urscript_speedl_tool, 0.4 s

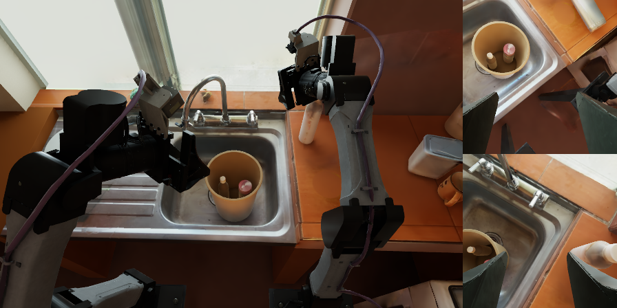R 149 533 553, -38 54 75, 88 -4 48, 64. L -89 451 287, 65 51 55, 73 -25 -63, 84. Camera 872, -2 83 56, 100 2 0

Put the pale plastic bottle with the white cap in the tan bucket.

speedl(in_tool([-0.010, 0.105, 0.002, -0.25, 0.10, 0.18]), a=5) # right
rq_move(67) # right
speedl(in_tool([0.000, 0.000, 0.000, 0.00, 0.00, 0.00]), a=5) # left
rq_move(8) # left
